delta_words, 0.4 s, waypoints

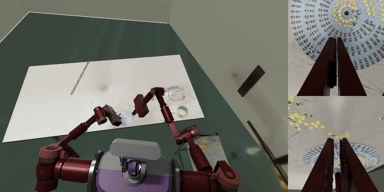R -49 1155 604, -48 86 -15, 31 1 -95, 6. L -162 1154 560, 35 90 24, 57 0 -82, 0. Camera 1171, 2 83 56, 100 -3 0

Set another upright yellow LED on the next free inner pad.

R right 2 near 1 ccw 1 close 1 L right 0 tipaway 0
